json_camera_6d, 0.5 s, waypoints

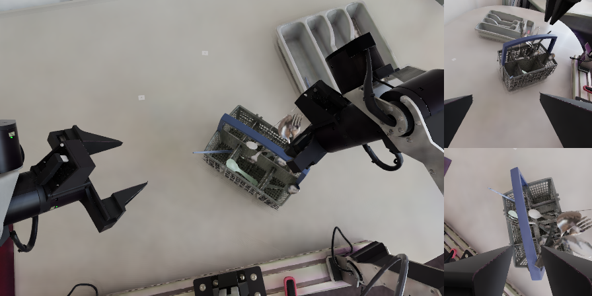R 132 -4 514, -36 20 91, 71 -58 41, 36. L -157 29 476, 59 -21 78, 57 79 -22, 87. Camera 761, 0 -26 -97
{"right": {"position": [0.132, -0.004, 0.514], "rotation": [-0.610, -0.790, -0.063, 0.706, -0.578, 0.409], "gripper": 0.036}, "left": {"position": [-0.157, 0.029, 0.476], "rotation": [0.577, -0.573, -0.581, 0.569, 0.793, -0.217], "gripper": 0.087}}

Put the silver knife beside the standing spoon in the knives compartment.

{"right": {"position": [0.155, -0.007, 0.519], "rotation": [-0.377, -0.917, 0.130, 0.784, -0.242, 0.572], "gripper": 0.019}, "left": {"position": [-0.157, 0.029, 0.476], "rotation": [0.577, -0.574, -0.581, 0.570, 0.793, -0.217], "gripper": 0.087}}
